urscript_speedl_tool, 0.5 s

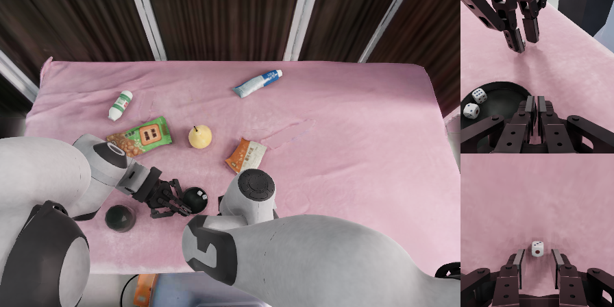R -22 826 121, -19 98 -8, 38 0 -93, 25. L -145 825 163, 73 56 -39, -47 0 -89, 4. Camera 851, -1 93 38, 100 1 0

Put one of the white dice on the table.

speedl(in_tool([-0.001, 0.000, -0.001, 0.00, 0.00, 0.00]), a=5) # right
rq_move(179) # right
speedl(in_tool([0.000, 0.000, 0.000, 0.00, 0.00, 0.00]), a=5) # left
rq_move(255) # left
